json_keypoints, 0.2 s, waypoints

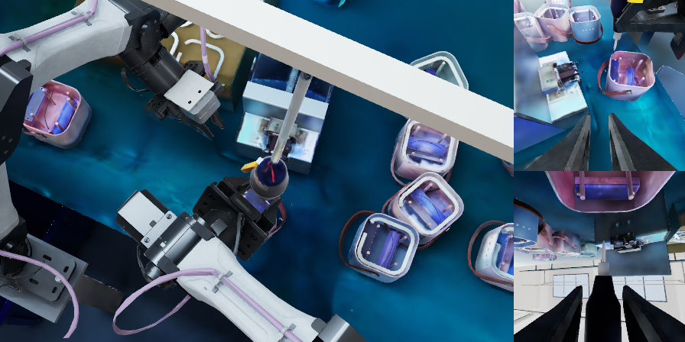R 232 -11 159, 80 -24 -55, 31 95 5, 39. L 297 105 128, -22 -78 -58, -97 25 3, 18. Camera 37 -93 1090, 23 11 -97, 43 -90 0
{"right": {"points": [136.5, 17.6, 225.6, 223.1, -38.8, 157.7, 241.6, 17.3, 160.4]}, "left": {"points": [322.9, 199.0, 197.3, 278.5, 109.7, 128.1, 314.9, 100.3, 127.1]}}

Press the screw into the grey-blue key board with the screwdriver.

{"right": {"points": [137.7, 16.8, 239.1, 225.5, -36.5, 170.6, 243.1, 18.6, 174.9]}, "left": {"points": [322.8, 198.8, 197.6, 278.4, 109.5, 128.3, 314.7, 100.1, 127.3]}}
